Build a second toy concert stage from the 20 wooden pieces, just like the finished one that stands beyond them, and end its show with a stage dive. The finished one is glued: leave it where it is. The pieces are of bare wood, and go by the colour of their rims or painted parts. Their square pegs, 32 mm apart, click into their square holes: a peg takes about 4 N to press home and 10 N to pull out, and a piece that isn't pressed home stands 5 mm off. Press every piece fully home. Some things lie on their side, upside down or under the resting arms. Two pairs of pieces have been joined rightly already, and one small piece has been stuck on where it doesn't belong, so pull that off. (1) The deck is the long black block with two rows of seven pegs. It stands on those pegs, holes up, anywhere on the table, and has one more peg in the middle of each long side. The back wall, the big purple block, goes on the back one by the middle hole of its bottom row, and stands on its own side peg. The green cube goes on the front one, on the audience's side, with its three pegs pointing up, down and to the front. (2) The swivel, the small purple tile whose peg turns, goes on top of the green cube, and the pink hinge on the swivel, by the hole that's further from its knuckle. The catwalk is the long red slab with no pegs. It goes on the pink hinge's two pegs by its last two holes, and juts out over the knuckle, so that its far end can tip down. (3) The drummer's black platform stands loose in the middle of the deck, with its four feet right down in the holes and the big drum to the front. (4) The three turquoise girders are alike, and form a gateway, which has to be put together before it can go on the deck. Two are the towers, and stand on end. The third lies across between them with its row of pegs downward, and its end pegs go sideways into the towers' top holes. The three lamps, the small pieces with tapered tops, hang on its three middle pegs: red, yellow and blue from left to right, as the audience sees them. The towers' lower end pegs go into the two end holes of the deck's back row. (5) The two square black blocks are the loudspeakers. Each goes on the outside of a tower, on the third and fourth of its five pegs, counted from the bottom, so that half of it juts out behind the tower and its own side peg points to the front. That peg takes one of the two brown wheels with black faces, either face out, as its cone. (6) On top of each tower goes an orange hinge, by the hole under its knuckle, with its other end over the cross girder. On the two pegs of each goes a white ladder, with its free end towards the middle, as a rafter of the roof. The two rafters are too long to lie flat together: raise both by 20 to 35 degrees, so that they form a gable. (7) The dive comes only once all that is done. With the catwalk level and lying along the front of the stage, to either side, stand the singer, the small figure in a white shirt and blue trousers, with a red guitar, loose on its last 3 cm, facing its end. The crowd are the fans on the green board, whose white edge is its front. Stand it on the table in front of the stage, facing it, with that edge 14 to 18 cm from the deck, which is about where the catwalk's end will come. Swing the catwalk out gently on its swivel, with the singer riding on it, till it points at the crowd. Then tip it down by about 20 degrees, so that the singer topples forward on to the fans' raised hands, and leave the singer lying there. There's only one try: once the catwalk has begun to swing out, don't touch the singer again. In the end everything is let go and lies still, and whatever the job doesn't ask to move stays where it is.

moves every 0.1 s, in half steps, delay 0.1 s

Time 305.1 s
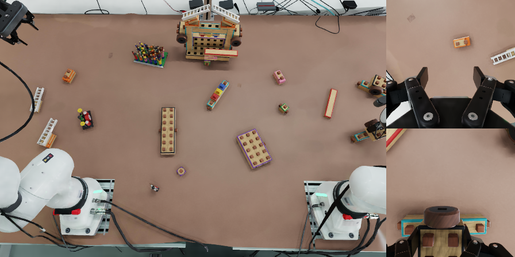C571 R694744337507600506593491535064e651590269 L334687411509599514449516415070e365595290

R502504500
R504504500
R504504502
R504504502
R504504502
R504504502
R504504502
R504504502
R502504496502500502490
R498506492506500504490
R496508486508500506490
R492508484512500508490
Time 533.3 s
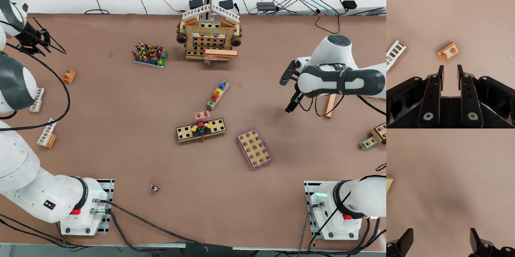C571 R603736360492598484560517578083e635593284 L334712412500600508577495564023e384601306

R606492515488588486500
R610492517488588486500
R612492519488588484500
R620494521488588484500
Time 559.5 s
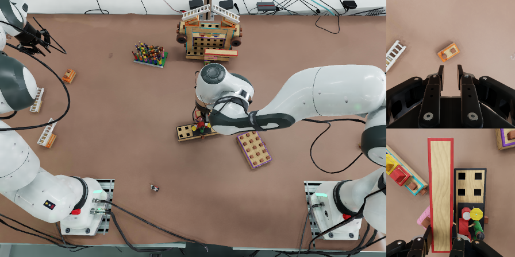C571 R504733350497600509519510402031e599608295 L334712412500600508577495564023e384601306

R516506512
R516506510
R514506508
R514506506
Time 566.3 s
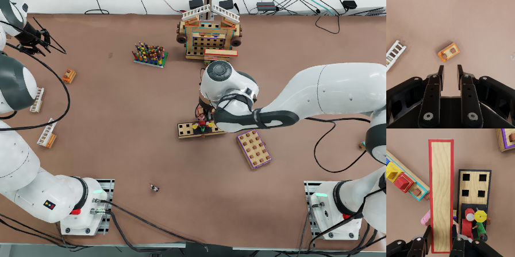C571 R507733352494599510514511402031e601607295 L334712412500600508577495564023e384601306

R508502486496504506490
R504502488496504506490
R504502488496504506490
R504502488496504506490
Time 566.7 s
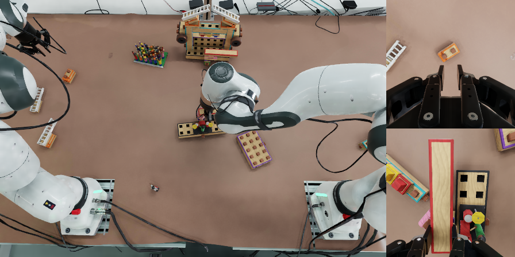C571 R507733352494599510513511401031e602607295 L334712412500600508577495564023e384601306

R504502488496502506490
R504502488496502506490
R504502490496502506490
R504500492
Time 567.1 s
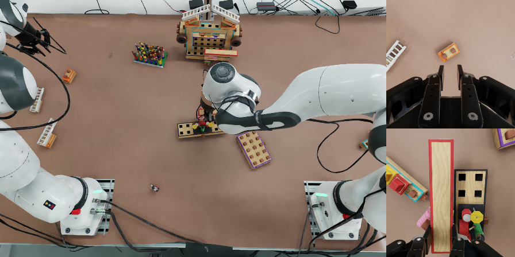C571 R507734351492599509511510401031e602606295 L334712412500600508577495564023e384601306

R504498496
hold
hold
R498498504
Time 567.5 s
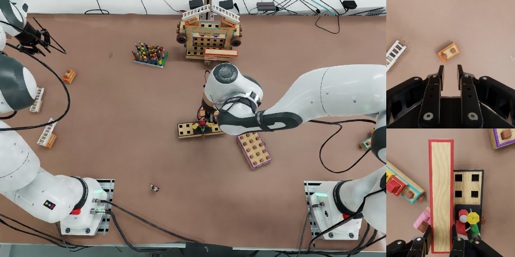C571 R508734350491599508511509401031e603606294 L334712412500600508577495564023e384601306

R496498504
R496498502
R496500500
R496500500
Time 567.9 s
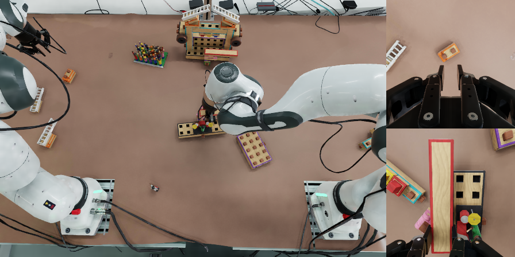C571 R508733350491599508511509401031e603606294 L334712412500600508577495564023e384601306

R496500500
R496500500
R496502500
R494504500
R494504502
R492504504
R490504508
R488504508
R486506510
R486506510
R486508512
R484510512
R484512512
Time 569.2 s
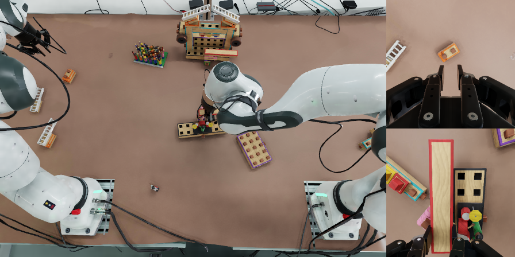C571 R507733351490599509511510401031e603606294 L334712412500600508577495564023e384601306

R484514512
R486516510
R488518510e476516506
R488520508e478516506
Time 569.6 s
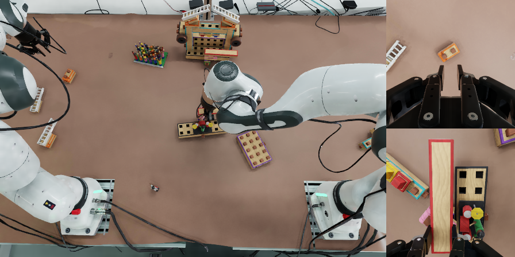C571 R506732352489599509511510401031e603606294 L334712412500600508577495564023e384601306

R490520510
R490518508
R490514504
R494506502
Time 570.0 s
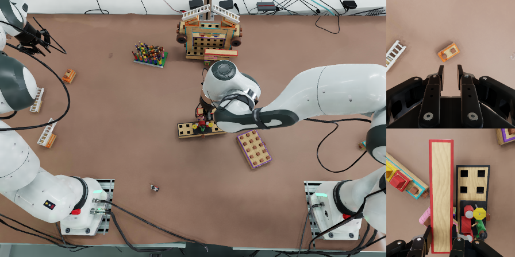C571 R505733353490599508511509401031e601607295 L334712412500600508577495564023e384601306

R500508500
R504508500
R504508500
R504508500
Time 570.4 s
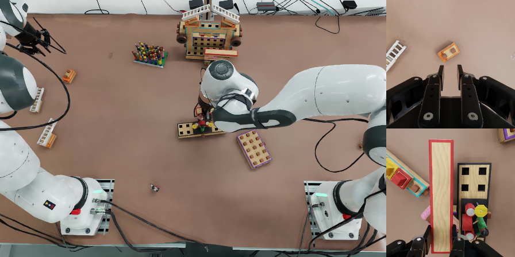C571 R504733353490599508511509401031e600608295 L334712412500600508577495564023e384601306

R504508500
R504508500
R504508500
R504508498
R504508498
R504506500
R502502500
R500502502
R500504504
R498504504
R498506504
R498506504
R498508504
R498508504
R498508504
R500508502
R500508502
R500508502
R500508502
R500508502
R500508502
R500508502
R500508502
R500508502
R500508502
R500508502
R500506500496500494490
R502504498492500490490
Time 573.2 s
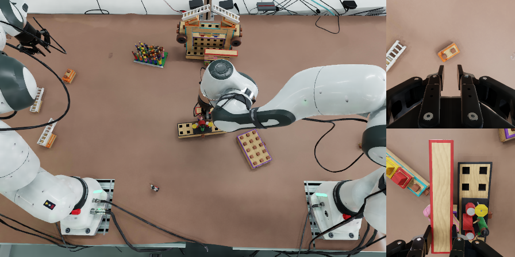C571 R504733353491599508511509401031e600608295 L334712412500600508577495564023e384601306

R500498498496500496490
R498490500504500502490
R500486500506500504490
R502480498506500504490
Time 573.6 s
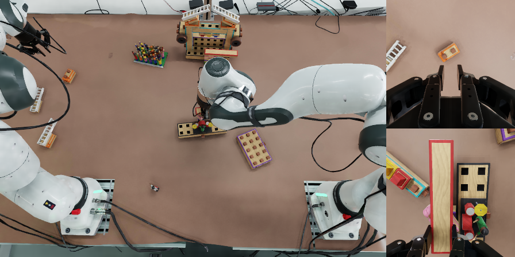C571 R504733353493600506512507401031e599609295 L334712412500600508577495564023e384601306

R502480498504500504490
R504482498
R504482498
R504482498
R504482498
R504482498
R506482498
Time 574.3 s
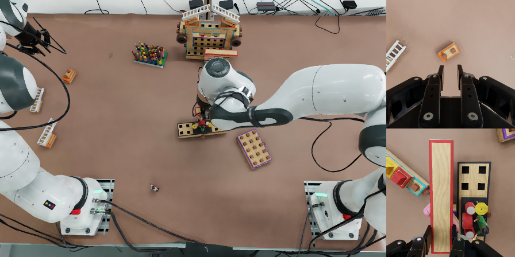C571 R503733353492599507512508401031e599609295 L334712412500600508577495564023e384601306

R508482496
R510482496
R510484496
R508486498
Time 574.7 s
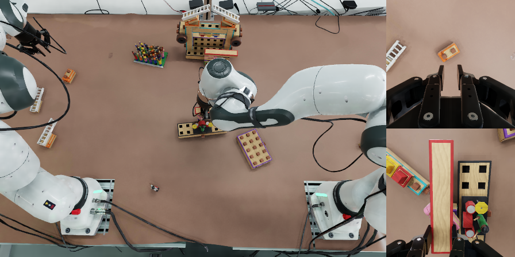C571 R503732353491599508512509401031e600608295 L334712412500600508577495564023e384601306

R504492500
hold
hold
R500506502
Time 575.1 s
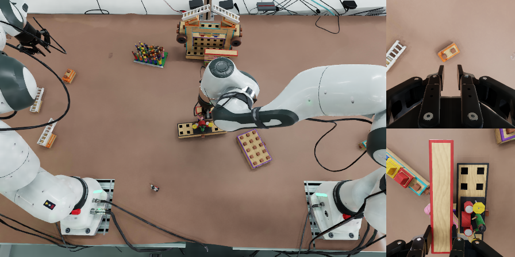C571 R504730352491599508512509401031e601607294 L334712412500600508577495564023e384601306

R498504502
R498504502
R496504502
R496504502
R496504502
R496504502
R496504502
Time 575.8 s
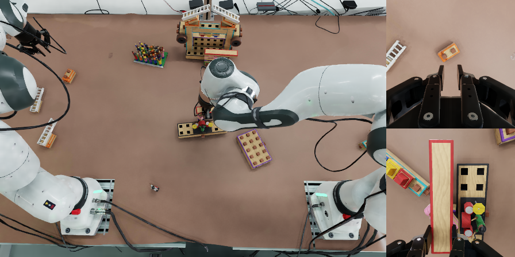C571 R504730352491599508511509401031e601607294 L334712412500600508577495564023e384601306

R504506500
R510508496500500498490
R514510494
R518510492500500496490
R522508490
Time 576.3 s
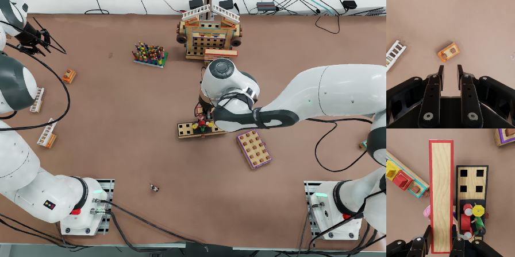C571 R505731352492599508511509401031e601607294 L334712412500600508577495564023e384601306

R524506490
R520506492
R514504494
R510500496
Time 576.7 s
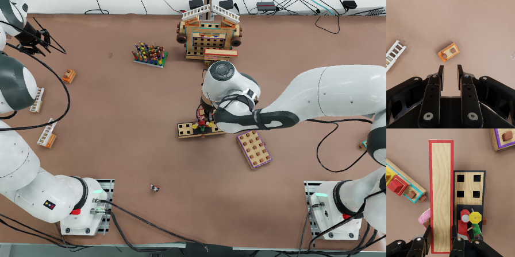C571 R507734351493599508512508401031e601607294 L334712412500600508577495564023e384601306

R506500498
R508498498
R508498498
R508498498
R508498498
R508498498
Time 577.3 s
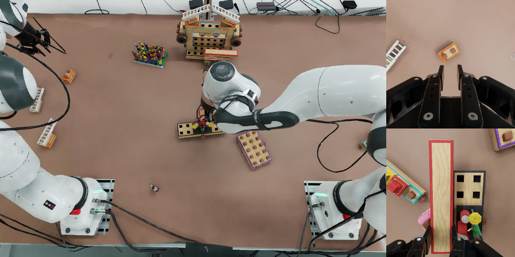C571 R508734351493599508512509401031e601606294 L334712412500600508577495564023e384601306

R508498498
R508498498
R508498498
R506498500
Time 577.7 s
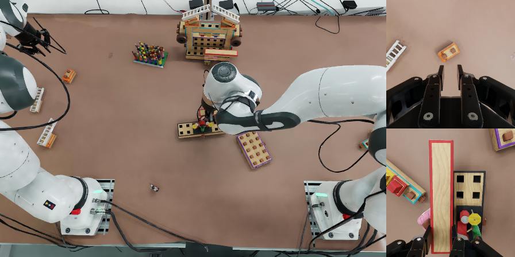C571 R508734351492599508512509401031e602606293 L334712412500600508577495564023e384601306

hold
hold
hold
R496498502
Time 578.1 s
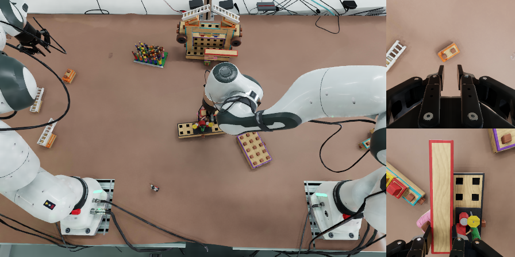C571 R509734351493599508511509401031e602606293 L334712412500600508577495564023e384601306

R496498500
R496498500
R496498500
R496498500
R496498500
R496500500
R496502500
R496502502
R496502502
R498502502
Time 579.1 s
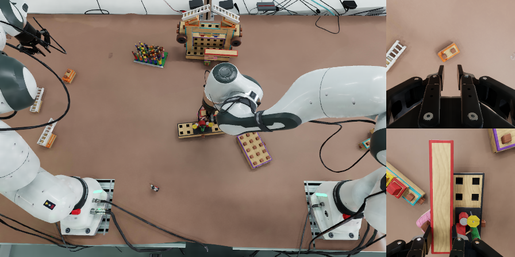C571 R509734351493599509512509401031e602606293 L334712412500600508577495564023e384601306

R498502502
R498502502
R498502502
R498502502
R498502502
R498502502
R496502502
R496502502
R496502502
R496502502
R496504502
R496504502
R494506504
R492506506
R490506506
R488506508
R488506508
R490506508
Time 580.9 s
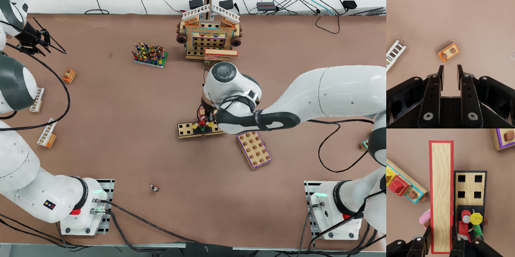C571 R507734351492599509511510401031e602606294 L334712412500600508577495564023e384601306

R490506508
R490506508
R490508508
R490508508
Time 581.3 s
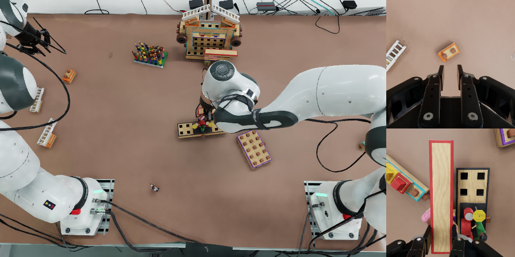C571 R506733352492599509511510401031e601607294 L334712412500600508577495564023e384601306

R492508506
R494508504
R498510502
R498510502
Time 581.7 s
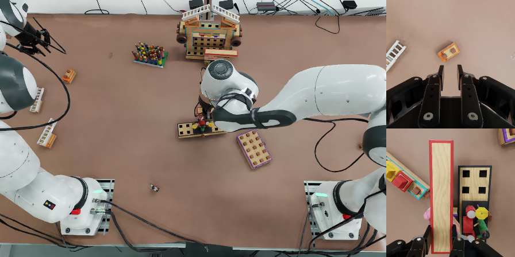C571 R505733353492599509511510401031e600608295 L334712412500600508577495564023e384601306

R500510502
R500510502
R500510502e490504496
R500510502e490504496
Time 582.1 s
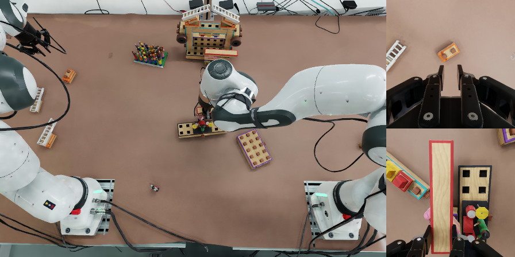C571 R505733353493599509511510401031e600608295 L334712412500600508577495564023e384601306

R500510500
R500510498
R502510498
R502510498
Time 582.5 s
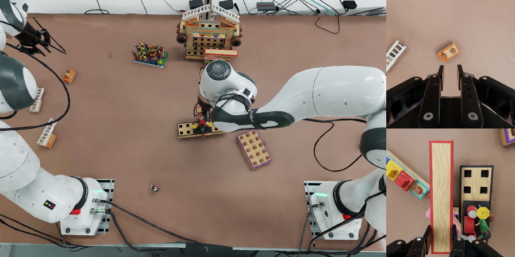C571 R505733354493599510512511401031e599608294 L334712412500600508577495564023e384601306

R502510496
R500508498
R500504500
R498506500
R496506502
R494508502
R494508502
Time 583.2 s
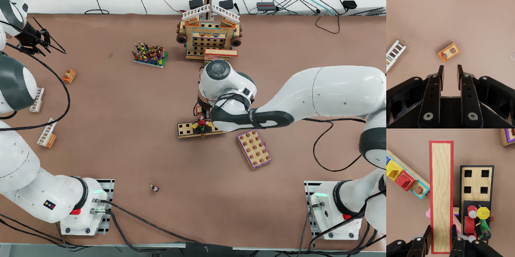C571 R504733354493599510512511401031e599608294 L334712412500600508577495564023e384601306

R494510500
R496512498
R498512498
R500512496
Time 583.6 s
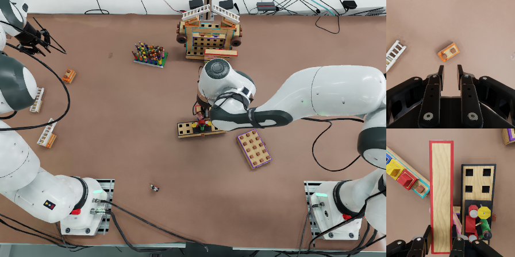C571 R504733355493599510511511401031e598609294 L334712412500600508577495564023e384601306

R500512494
R500512494
R500512494
R500512494
R500512494
R500512494
R500512494
R500512494
R500512494
R500512494
R500512494
R500508496492500496490
R502506498488500492490
R500500498494498498490
R496492498500498506490
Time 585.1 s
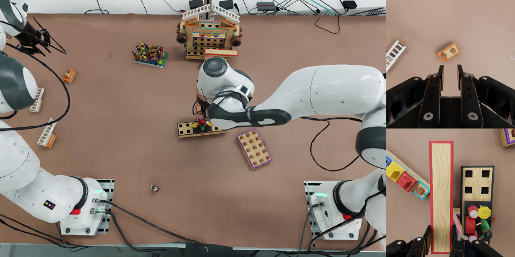C571 R504733355497600508511509401031e598609295 L334712412500600508577495564023e384601306

R496488496502498508490
R498482494500498508490
R500482492500498506490
R502482492500498506490
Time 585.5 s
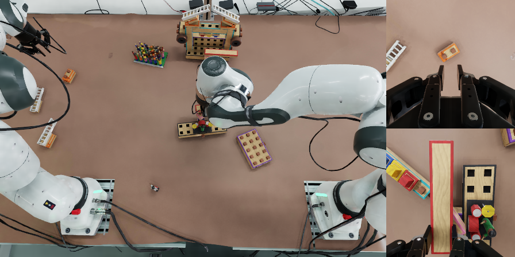C571 R504733356496600509511509401031e597610295 L334712412500600508577495564023e384601306

R502482492500498506490
R502482492500498506490
R502482492500498506490
R502482492500498506490
R504484490
R506484490
R508484488
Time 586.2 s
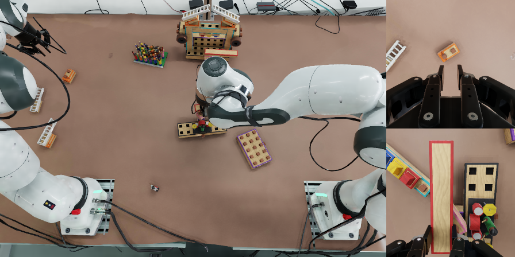C571 R503733356494599510512510401031e598609295 L334712412500600508577495564023e384601306

R508486492
R506490494
R504496496
R500500500
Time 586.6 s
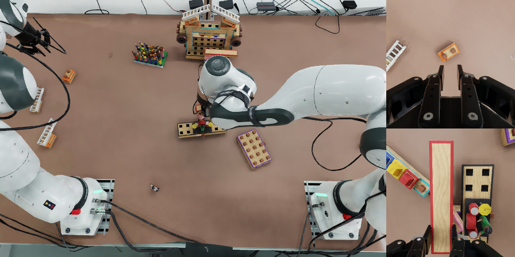C571 R504731355493599509512510401031e599608294 L334712412500600508577495564023e384601306

R498504502
R496504502
R496504502
R496504502
R496504502
R496504502
R496504502
R496504502
R498506496500500494490
R498508490502500490490
R500510484504502484490
